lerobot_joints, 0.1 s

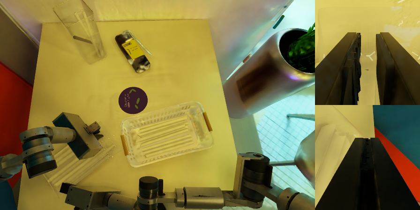R joints 134 -112 -145 -68 11 27 -70, 162 233 65, 24 88 -41, 11 40 91, 0. L joints 56 94 -49 -100 -25 96 -18, 329 141 42, 15 -21 -97, -82 -58 0, 11. Camera 190 -35 750, 32 -8 -94, -9 -99 5
{"right_j1.pos": 134.2, "right_j2.pos": -111.5, "right_j3.pos": -145.5, "right_j4.pos": -68.0, "right_j5.pos": 10.7, "right_j6.pos": 27.2, "right_j7.pos": -70.5, "right_grip.pos": 0, "left_j1.pos": 56.0, "left_j2.pos": 93.9, "left_j3.pos": -48.9, "left_j4.pos": -100.0, "left_j5.pos": -24.6, "left_j6.pos": 96.2, "left_j7.pos": -18.5, "left_grip.pos": 16}

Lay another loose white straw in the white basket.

{"right_j1.pos": 134.6, "right_j2.pos": -111.6, "right_j3.pos": -145.2, "right_j4.pos": -68.1, "right_j5.pos": 11.4, "right_j6.pos": 28.8, "right_j7.pos": -70.6, "right_grip.pos": 0, "left_j1.pos": 54.0, "left_j2.pos": 95.2, "left_j3.pos": -49.4, "left_j4.pos": -97.5, "left_j5.pos": -24.5, "left_j6.pos": 95.1, "left_j7.pos": -19.0, "left_grip.pos": 14}
